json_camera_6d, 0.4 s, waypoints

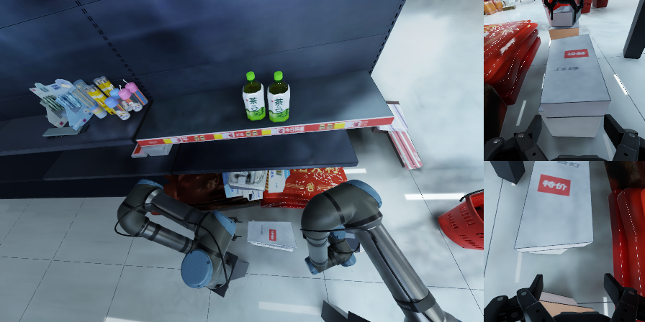R 390 435 1084, -20 35 92, -1 -94 35, 88. L -1 474 1186, 92 23 33, -7 90 -43, 88. Camera 1493, -19 -51 -84
{"right": {"position": [0.390, 0.435, 1.084], "rotation": [-0.980, -0.057, -0.193, -0.014, -0.936, 0.351], "gripper": 0.088}, "left": {"position": [-0.001, 0.474, 1.186], "rotation": [0.395, -0.373, -0.840, -0.066, 0.900, -0.431], "gripper": 0.088}}

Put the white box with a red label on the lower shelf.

{"right": {"position": [0.383, 0.460, 1.101], "rotation": [-0.975, 0.070, -0.212, -0.134, -0.945, 0.299], "gripper": 0.088}, "left": {"position": [-0.001, 0.474, 1.186], "rotation": [0.396, -0.370, -0.841, -0.068, 0.901, -0.428], "gripper": 0.088}}
